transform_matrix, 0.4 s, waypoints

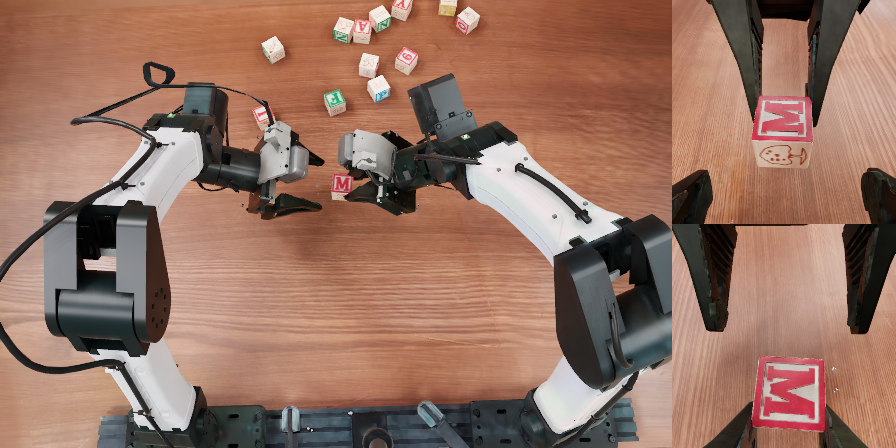R 339 9 131, 5 76 -65, 100 -8 -2, 29. L 341 66 135, -6 -90 -43, -100 7 0, 67. Camera 30 19 905, 31 2 -95, -2 -100 -3
right matrix: 0.066 0.997 0.046 0.339 0.650 -0.078 0.756 0.009 0.757 -0.020 -0.653 0.131; gripper: 0.029
left matrix: -0.025 -0.998 -0.061 0.341 -0.432 0.066 -0.900 0.066 0.902 0.004 -0.432 0.135; gripper: 0.067

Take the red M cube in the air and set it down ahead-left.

right matrix: 0.066 0.997 0.048 0.339 0.652 -0.079 0.754 0.009 0.756 -0.019 -0.655 0.131; gripper: 0.000
left matrix: -0.004 -0.998 -0.059 0.342 -0.437 0.055 -0.898 0.043 0.899 0.022 -0.437 0.127; gripper: 0.066
